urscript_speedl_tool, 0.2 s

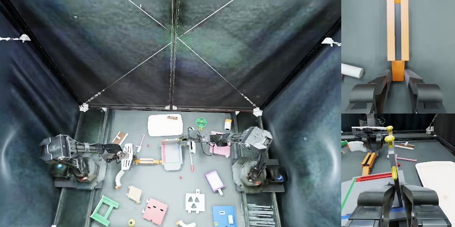R 60 1169 382, -94 35 1, 2 3 100, 7. L -183 1236 282, 29 96 -3, -3 -2 -100, 18. Camera 1254, 2 90 44, 100 -2 0

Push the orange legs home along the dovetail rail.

speedl(in_tool([-0.019, 0.003, 0.008, 0.00, 0.00, 0.00]), a=5) # right
rq_move(255) # right
speedl(in_tool([0.003, -0.002, 0.001, 0.00, 0.00, 0.00]), a=5) # left
rq_move(207) # left
